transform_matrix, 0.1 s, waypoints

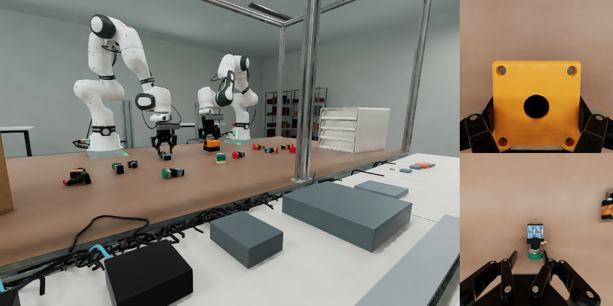R 282 -278 29, -1 2 -100, -3 -100 -2, 65. L 314 6 60, 23 1 -97, -1 -100 -1, 77. Camera 1474 -734 245, -78 60 -17, 61 80 1
right matrix: 1.000 -0.026 -0.005 0.282 -0.026 -0.999 0.018 -0.278 -0.006 -0.018 -1.000 0.029; gripper: 0.065
left matrix: 0.974 -0.005 0.226 0.314 -0.008 -1.000 0.012 0.006 0.225 -0.014 -0.974 0.060; gripper: 0.077

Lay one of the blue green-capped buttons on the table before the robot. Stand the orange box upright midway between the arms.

right matrix: 1.000 -0.014 -0.003 0.281 -0.014 -1.000 0.003 -0.284 -0.003 -0.003 -1.000 0.061; gripper: 0.064
left matrix: 0.965 0.006 0.263 0.325 0.006 -1.000 0.002 -0.001 0.263 0.000 -0.965 0.043; gripper: 0.038
